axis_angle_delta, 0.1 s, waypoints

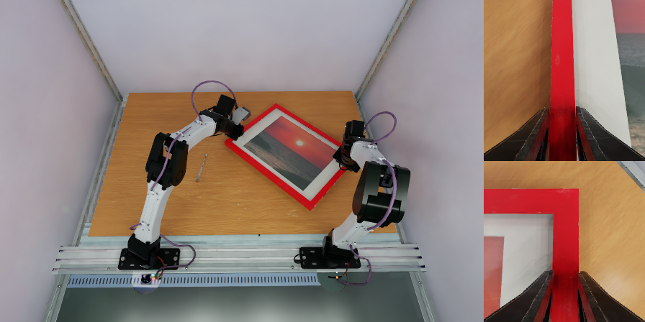R 344 -425 64, 28 -33 -90, -70 -71 5, 21. L 508 -1 51, 39 -45 -81, -69 -72 6, 21. Camera -174 2 948, 51 -1 -86, -1 -100 1

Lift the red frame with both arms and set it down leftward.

right position: 1.8 0.3 4.3; rotation: -0.20 -0.98 0.08 5.0; gripper: 0.0
left position: 0.9 0.4 4.7; rotation: -0.25 -0.97 0.08 3.5; gripper: 0.0
